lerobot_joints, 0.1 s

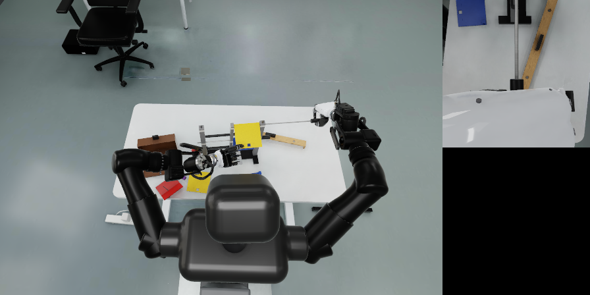R joints 126 -44 -62 62 -44 20 7, 526 -368 297, 0 33 -95, 99 11 4, 18, tips -54 119 196, -56 174 188, -64 128 153, -84 130 144, -104 131 134. L joints -107 28 19 -110 -90 21 -14, 402 -47 280, 65 -74 18, 30 3 -95, 2, tips 38 135 189, 46 172 196, 56 130 159, 76 134 150, 96 137 141. Camera -93 30 1190, 47 2 -88, 3 -100 -1
{"right_j1.pos": 126.4, "right_j2.pos": -43.8, "right_j3.pos": -62.0, "right_j4.pos": 62.4, "right_j5.pos": -44.3, "right_j6.pos": 20.2, "right_j7.pos": 6.7, "right_grip.pos": 18, "right_thumb_x.pos": -54.0, "right_thumb_y.pos": 118.5, "right_thumb_z.pos": 195.9, "right_index_x.pos": -55.9, "right_index_y.pos": 173.8, "right_index_z.pos": 187.6, "right_middle_x.pos": -63.5, "right_middle_y.pos": 128.3, "right_middle_z.pos": 152.6, "right_ring_x.pos": -84.0, "right_ring_y.pos": 130.5, "right_ring_z.pos": 144.3, "right_little_x.pos": -103.5, "right_little_y.pos": 130.9, "right_little_z.pos": 133.9, "left_j1.pos": -106.5, "left_j2.pos": 28.1, "left_j3.pos": 18.8, "left_j4.pos": -109.9, "left_j5.pos": -89.7, "left_j6.pos": 20.9, "left_j7.pos": -13.8, "left_grip.pos": 2, "left_thumb_x.pos": 37.6, "left_thumb_y.pos": 135.1, "left_thumb_z.pos": 188.7, "left_index_x.pos": 45.7, "left_index_y.pos": 172.1, "left_index_z.pos": 196.0, "left_middle_x.pos": 55.6, "left_middle_y.pos": 130.4, "left_middle_z.pos": 159.0, "left_ring_x.pos": 75.7, "left_ring_y.pos": 134.3, "left_ring_z.pos": 150.0, "left_little_x.pos": 95.6, "left_little_y.pos": 137.5, "left_little_z.pos": 141.0}

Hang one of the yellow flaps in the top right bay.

{"right_j1.pos": 127.3, "right_j2.pos": -43.3, "right_j3.pos": -61.5, "right_j4.pos": 64.4, "right_j5.pos": -43.4, "right_j6.pos": 19.7, "right_j7.pos": 4.7, "right_grip.pos": 0, "right_thumb_x.pos": -53.8, "right_thumb_y.pos": 117.9, "right_thumb_z.pos": 196.0, "right_index_x.pos": -55.9, "right_index_y.pos": 173.4, "right_index_z.pos": 187.7, "right_middle_x.pos": -63.5, "right_middle_y.pos": 128.3, "right_middle_z.pos": 152.6, "right_ring_x.pos": -84.0, "right_ring_y.pos": 130.5, "right_ring_z.pos": 144.3, "right_little_x.pos": -103.5, "right_little_y.pos": 130.9, "right_little_z.pos": 133.9, "left_j1.pos": -106.5, "left_j2.pos": 28.1, "left_j3.pos": 18.8, "left_j4.pos": -109.9, "left_j5.pos": -89.7, "left_j6.pos": 20.9, "left_j7.pos": -13.8, "left_grip.pos": 0, "left_thumb_x.pos": 37.6, "left_thumb_y.pos": 135.2, "left_thumb_z.pos": 188.7, "left_index_x.pos": 45.7, "left_index_y.pos": 172.0, "left_index_z.pos": 196.0, "left_middle_x.pos": 55.6, "left_middle_y.pos": 130.4, "left_middle_z.pos": 159.0, "left_ring_x.pos": 75.7, "left_ring_y.pos": 134.3, "left_ring_z.pos": 150.0, "left_little_x.pos": 95.6, "left_little_y.pos": 137.5, "left_little_z.pos": 141.0}
